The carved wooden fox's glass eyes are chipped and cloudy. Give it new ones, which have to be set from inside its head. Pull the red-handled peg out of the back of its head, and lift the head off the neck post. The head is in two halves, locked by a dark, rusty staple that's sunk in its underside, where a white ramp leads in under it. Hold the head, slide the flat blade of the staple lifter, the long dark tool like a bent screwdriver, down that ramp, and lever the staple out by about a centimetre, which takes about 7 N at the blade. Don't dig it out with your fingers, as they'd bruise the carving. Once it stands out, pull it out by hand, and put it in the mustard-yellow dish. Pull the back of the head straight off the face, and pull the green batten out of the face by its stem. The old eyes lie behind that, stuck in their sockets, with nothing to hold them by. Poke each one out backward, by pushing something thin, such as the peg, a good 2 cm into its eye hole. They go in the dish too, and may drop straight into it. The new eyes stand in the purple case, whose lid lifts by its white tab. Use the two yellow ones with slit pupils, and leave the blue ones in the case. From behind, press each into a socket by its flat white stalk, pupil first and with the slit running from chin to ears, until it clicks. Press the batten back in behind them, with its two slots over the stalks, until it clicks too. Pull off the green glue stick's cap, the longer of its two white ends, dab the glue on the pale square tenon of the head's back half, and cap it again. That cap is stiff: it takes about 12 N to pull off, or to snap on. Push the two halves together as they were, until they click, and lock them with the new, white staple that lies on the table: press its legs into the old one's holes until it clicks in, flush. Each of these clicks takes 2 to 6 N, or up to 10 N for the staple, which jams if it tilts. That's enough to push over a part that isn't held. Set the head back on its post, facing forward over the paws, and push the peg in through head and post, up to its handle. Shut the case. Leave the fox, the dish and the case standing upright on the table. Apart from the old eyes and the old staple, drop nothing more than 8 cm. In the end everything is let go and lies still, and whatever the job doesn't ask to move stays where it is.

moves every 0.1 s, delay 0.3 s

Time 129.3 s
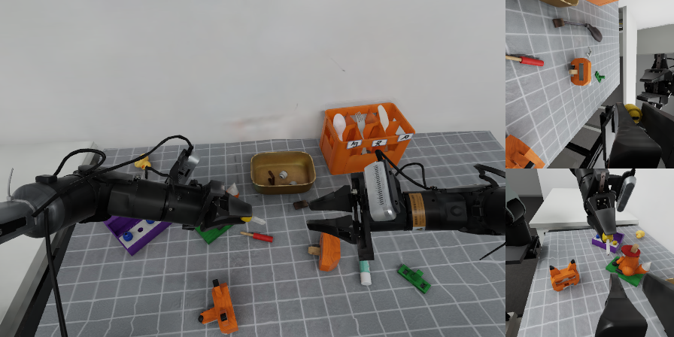C549 R520600311405527512512498599027 L498598315588546511547412489019

R493497501 L511483503500496493490
R494497502 L509485504500496494490
R495498503500501501500 L507486505501496494490
R495498503 L507486505501496494490
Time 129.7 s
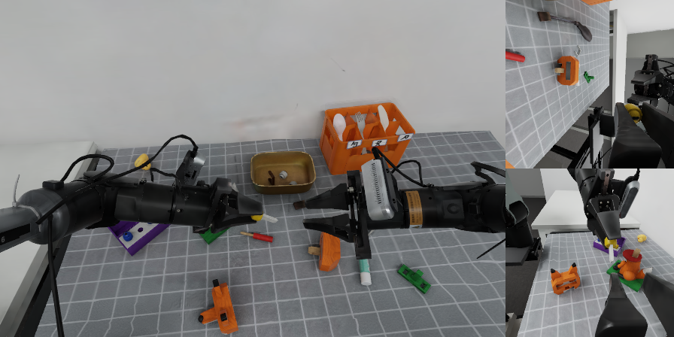C549 R519598310404526511510496599027 L502595314591539512540409494019

R495498503 L507486505501496494490
R495498503 L506487505502497496490
R497499504 L503488505503498497490
R498499504 L501490506503498498490
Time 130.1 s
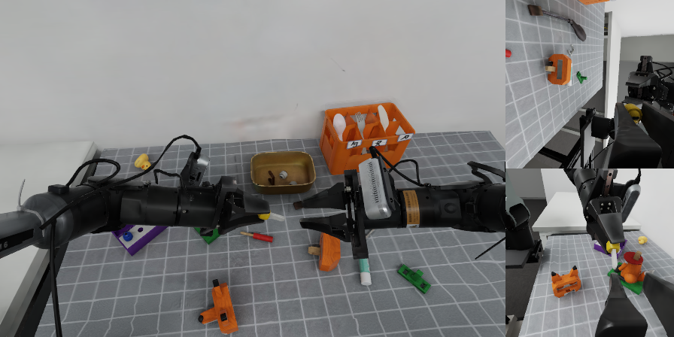C549 R517597310404525510510497599027 L505594313593535513536407498019

R498500503 L500490506503498498490
R498500503 L500490506503498498490
R498500503 L500491506503498498490
R499500502 L500493505503499499490
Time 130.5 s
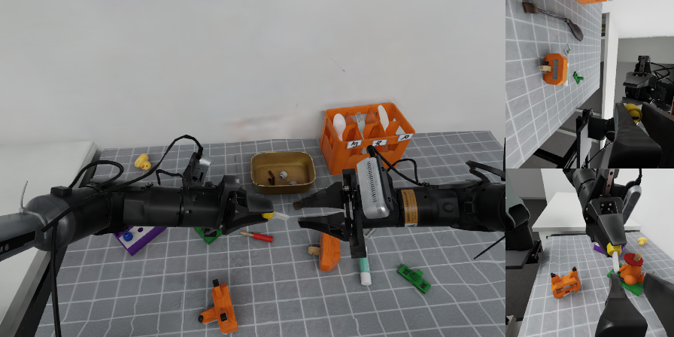C549 R517597310404525510510496599027 L506593313593534514534406499019

L500495504
L500496503
L500497503
L499498502
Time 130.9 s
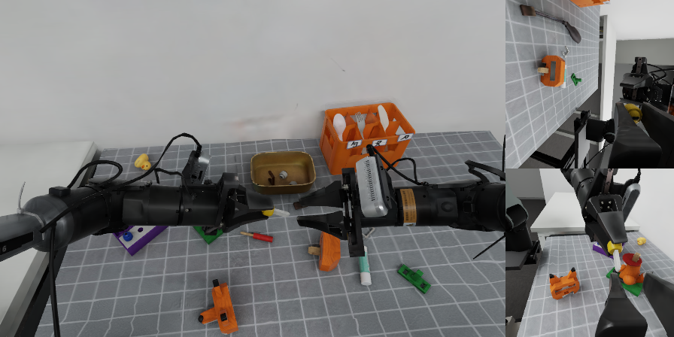C549 R516597311404525511511496599027 L506592314593533515533406499019

hold
hold
hold
R495501500499499501500
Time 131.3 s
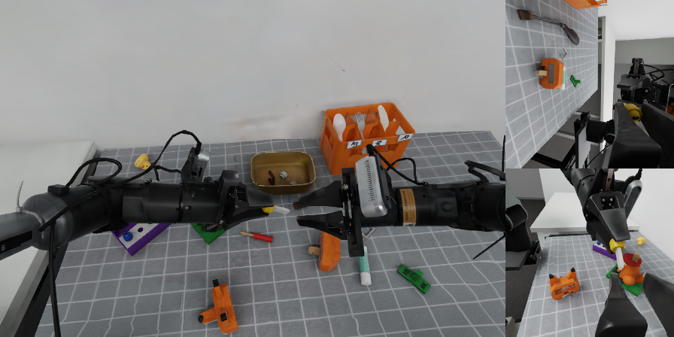C549 R516597311404525511511496599027 L506591315593532516533406497019

R491501499498499502500
R491501499
R492500500
R492499501
R492499502
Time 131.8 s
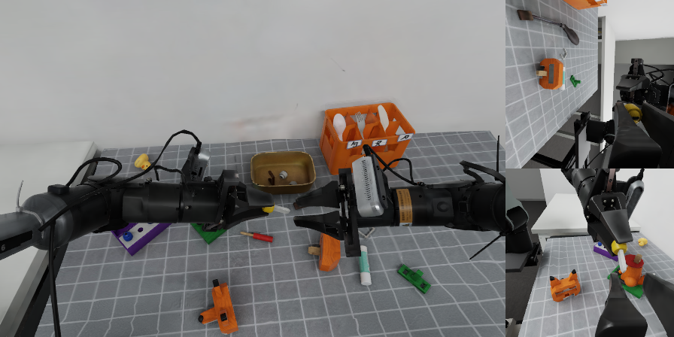C549 R515597311404524510510498599027 L506591315593532516533406497019

R492499502
R492499502
R494499501499499500500
R497500501
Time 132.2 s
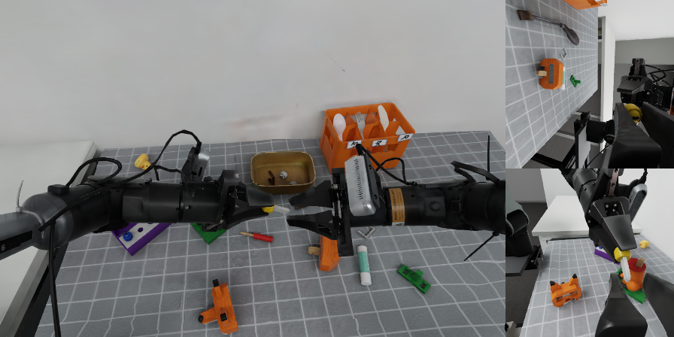C549 R512596311403523510510498599027 L506591315593532516533406497019

hold
R499502499
R499502499
R500502499499500499474
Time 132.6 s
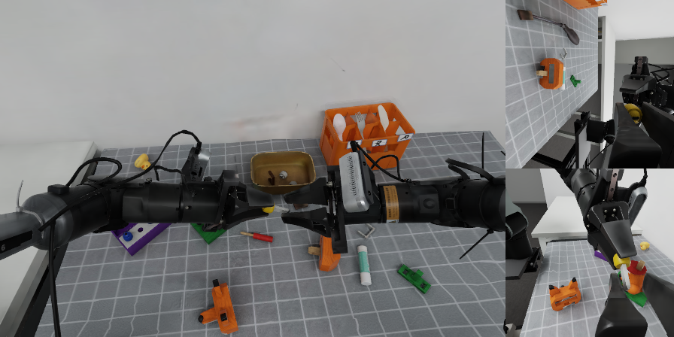C549 R510595311403523510510498600027 L506591314593532516533406497019

R500502500500500499474
R500502500500500499489
hold
hold
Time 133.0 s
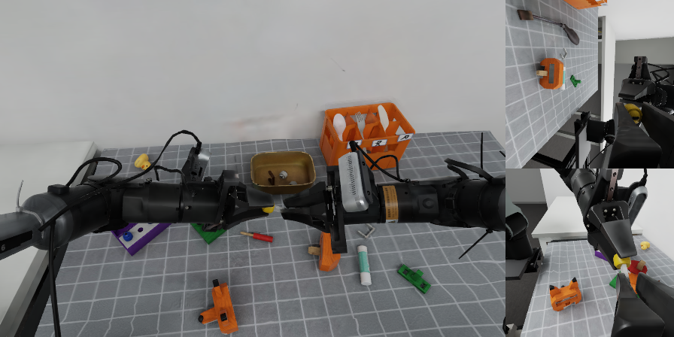C549 R510595311403523510510499600008 L506591315593532516533406497019

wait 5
L501500499500500499516
L501500499500500499516
L501500499500500500512
R500498499
R499497498
